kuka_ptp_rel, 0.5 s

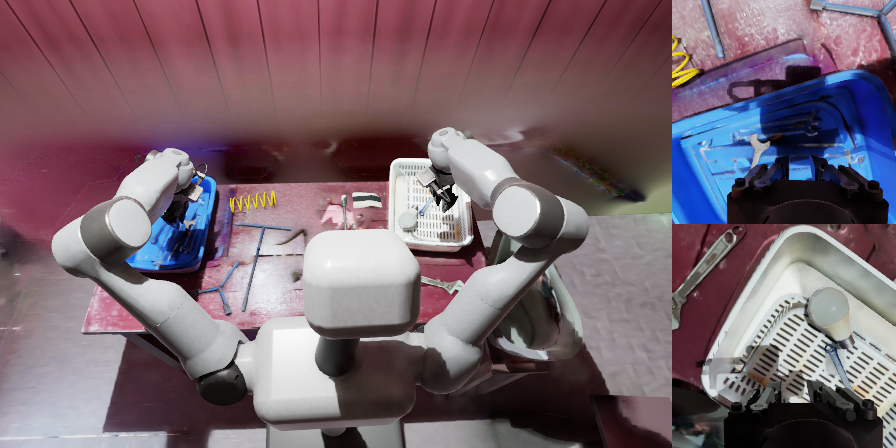R joints 94 66 -145 97 44 8 -60, 478 -354 130, 8 -20 -98, 89 45 -2, 30. L joints 87 65 -27 -96 -39 -9 53, 461 435 121, 6 22 -97, -94 35 2, 24. Camera -178 12 1158, 51 -4 -86, -5 -100 1

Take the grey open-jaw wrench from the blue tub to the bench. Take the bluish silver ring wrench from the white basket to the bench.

R: PTP_REL {A1 -14.26, A2 -3.37, A3 8.22, A4 -21.94, A5 -11.66, A6 27.93, A7 0.20}
R: GRIP(30.5)
L: PTP_REL {A1 12.02, A2 -5.82, A3 -6.55, A4 21.79, A5 9.59, A6 -22.28, A7 0.22}
L: GRIP(25.1)
